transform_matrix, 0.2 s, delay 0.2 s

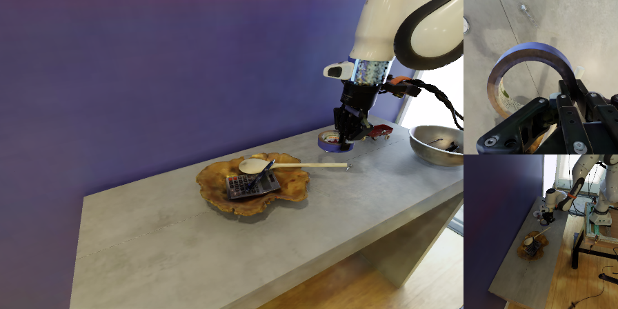R 459 231 123, 0 5 -100, -93 36 2, 13. Camera 146 739 442, 74 -39 -54, -49 -87 -4
matrix: -0.361 -0.933 0.002 0.459 -0.931 0.361 0.049 0.231 -0.046 0.016 -0.999 0.123; gripper: 0.013

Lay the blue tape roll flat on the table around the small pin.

matrix: -0.347 -0.938 0.023 0.440 -0.935 0.348 0.070 0.175 -0.074 0.003 -0.997 0.112; gripper: 0.000
